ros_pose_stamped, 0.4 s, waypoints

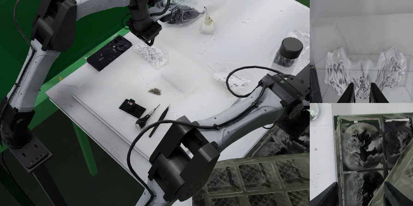R 508 -303 162, 48 -8 -87, -2 -100 8, 50. L 503 219 67, 22 -1 -97, 1 -100 1, 18. Camera -75 -420 960, 39 41 -82, 72 -69 0
right_pose: {position: {x: 0.5080, y: -0.3030, z: 0.1623}, orientation: {x: 0.968, y: 0.000, z: 0.249, w: 0.040}}
right_gripper: {position: 0.0498}
left_pose: {position: {x: 0.5033, y: 0.2193, z: 0.0665}, orientation: {x: 0.994, y: 0.005, z: 0.112, w: 0.005}}
left_gripper: {position: 0.0179}

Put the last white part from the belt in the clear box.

right_pose: {position: {x: 0.5079, y: -0.3030, z: 0.1623}, orientation: {x: 0.968, y: 0.000, z: 0.248, w: 0.040}}
right_gripper: {position: 0.0500}
left_pose: {position: {x: 0.5000, y: 0.2263, z: 0.0923}, orientation: {x: 0.993, y: 0.007, z: 0.118, w: 0.005}}
left_gripper: {position: 0.0172}
